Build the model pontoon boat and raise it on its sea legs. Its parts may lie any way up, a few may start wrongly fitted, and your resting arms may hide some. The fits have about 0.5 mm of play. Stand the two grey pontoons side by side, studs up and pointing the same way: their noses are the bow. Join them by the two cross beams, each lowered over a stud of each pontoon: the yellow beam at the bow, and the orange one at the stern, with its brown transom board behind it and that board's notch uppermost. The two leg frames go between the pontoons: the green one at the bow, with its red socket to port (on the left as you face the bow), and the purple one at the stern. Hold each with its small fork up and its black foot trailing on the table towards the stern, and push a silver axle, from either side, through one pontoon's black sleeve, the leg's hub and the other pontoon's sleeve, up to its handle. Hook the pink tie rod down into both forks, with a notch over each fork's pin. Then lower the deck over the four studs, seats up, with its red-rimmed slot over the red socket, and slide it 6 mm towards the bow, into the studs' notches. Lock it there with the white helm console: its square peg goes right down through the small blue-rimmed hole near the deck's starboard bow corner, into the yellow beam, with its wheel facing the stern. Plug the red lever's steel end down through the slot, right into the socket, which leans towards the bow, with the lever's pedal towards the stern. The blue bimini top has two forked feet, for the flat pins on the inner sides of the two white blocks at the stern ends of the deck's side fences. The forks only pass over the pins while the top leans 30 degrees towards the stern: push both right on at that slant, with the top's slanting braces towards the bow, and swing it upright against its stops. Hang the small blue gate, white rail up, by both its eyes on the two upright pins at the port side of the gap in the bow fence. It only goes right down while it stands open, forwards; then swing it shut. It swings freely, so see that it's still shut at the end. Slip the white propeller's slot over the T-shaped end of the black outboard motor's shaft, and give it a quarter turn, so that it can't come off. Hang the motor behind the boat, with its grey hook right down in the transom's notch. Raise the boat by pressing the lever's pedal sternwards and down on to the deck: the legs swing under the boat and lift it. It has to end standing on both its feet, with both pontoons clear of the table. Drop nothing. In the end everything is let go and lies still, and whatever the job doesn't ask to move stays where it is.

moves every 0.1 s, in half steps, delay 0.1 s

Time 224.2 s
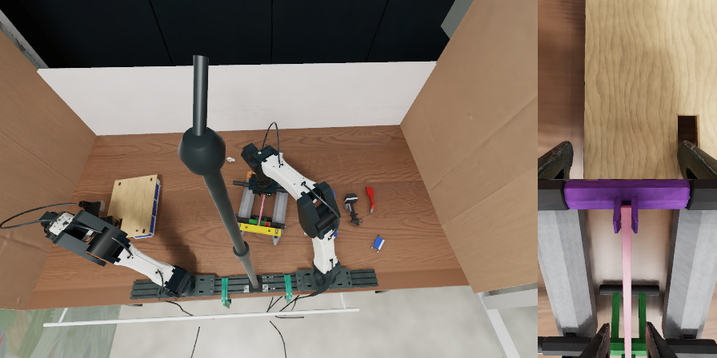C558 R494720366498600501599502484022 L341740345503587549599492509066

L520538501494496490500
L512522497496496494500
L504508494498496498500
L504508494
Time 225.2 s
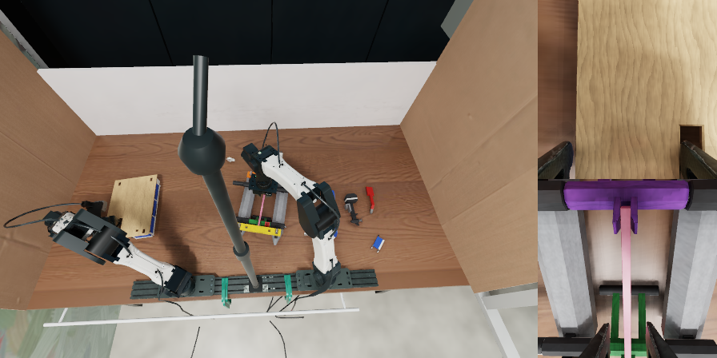C558 R494720367498600501599502484022 L342742345504587549599490510066

L502502496
L502502496
L502502496
L502502496
L502502496
L502502496
hold
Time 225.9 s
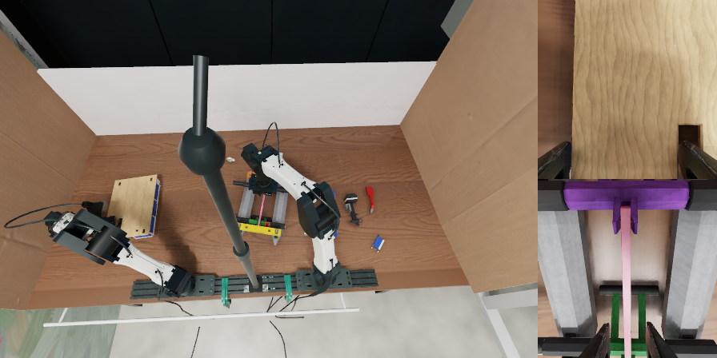C558 R494720367498600501599502484022 L342743345504587548599490510066

hold
hold
L502500498500500500460
L500500498500500500460
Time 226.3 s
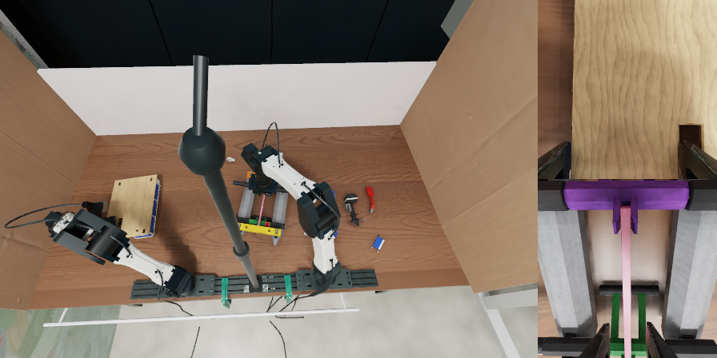C558 R494720367498600501599502484022 L342743345504587548599490510062

L500498500500500500460
L502498500500502500460
L502498500500502500460
hold
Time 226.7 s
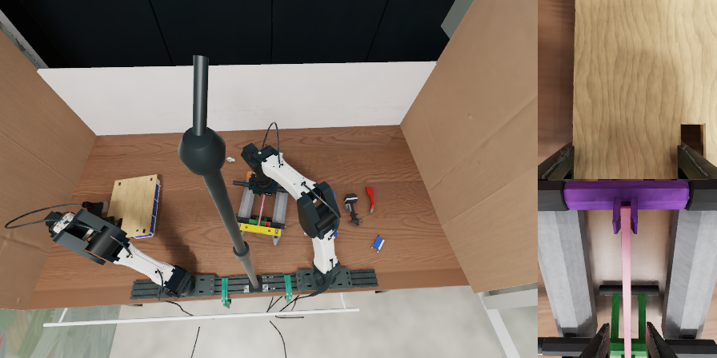C558 R494720367498600501599502484022 L342743345504588548599490510058

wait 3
L500480500
L500464500
L498446502
L492432504
L484438509506500508490
L477446515509500512490
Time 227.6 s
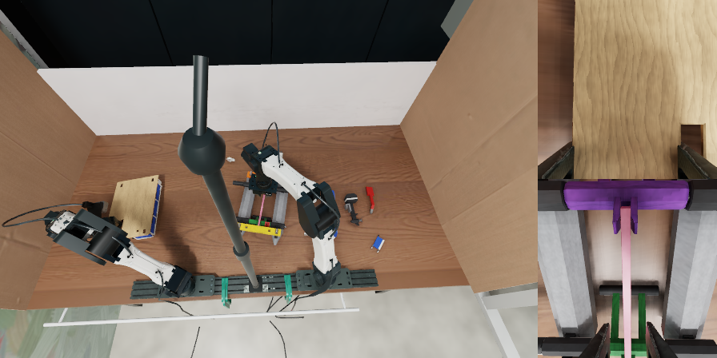C558 R494720367498600501599502484022 L345741343508589544598485511058

L477452519511500513490
L481454519512500511490
L481454521512502511490
L481452521514502511490
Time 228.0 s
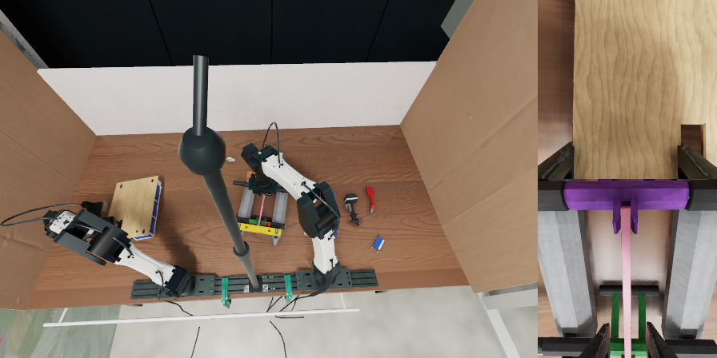C558 R494720367498600501599502484022 L345740342507590543598487511058

L481452521514500511490
L481452521514500509490
L481452519514500509490
L481452521514502511490
L481452523514502511490
L481454521514502511490
L481452521514500509490
L483454521514500509490
L481452521514500511490
L481452521514502511490
L483454521514502509490
L483454521514502509490
L481454523514500509490
L481452523514500511490
L481452521514500511490
L483454521514502509490
L483454521514500509490
L483454521514502509490
L483454521514500509490
R502488490508490506518 L489424515510500508490
R505474482515480515518 L496396510504498506490
R509472474513478515508 L489396512506498510490
